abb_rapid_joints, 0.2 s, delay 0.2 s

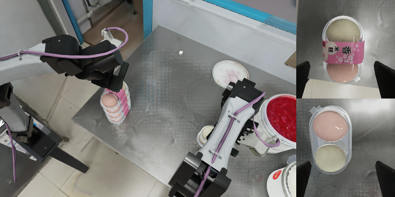R joints -2 120 120 -94 24 101, 383 -363 171, -9 -41 -91, -98 20 0, 87. L joints -46 104 113 -76 -30 -48, 315 76 259, 60 10 -79, 15 -99 -1, 87. Camera 63 -255 823, 41 27 -87, 55 -83 0
T_ROB_R: MoveAbsJ [-2.1,120.2,119.6,-94.1,24.4,100.6], vmax, fine, tool0;
T_ROB_R: g_MoveTo 87.0;
T_ROB_L: MoveAbsJ [-45.8,104.0,113.3,-75.5,-30.2,-47.6], vmax, fine, tool0;
T_ROB_L: g_MoveTo 86.8;

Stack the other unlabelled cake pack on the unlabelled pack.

T_ROB_R: MoveAbsJ [-1.8,120.0,119.2,-95.0,24.3,100.9], vmax, fine, tool0;
T_ROB_L: g_MoveTo 87.0;
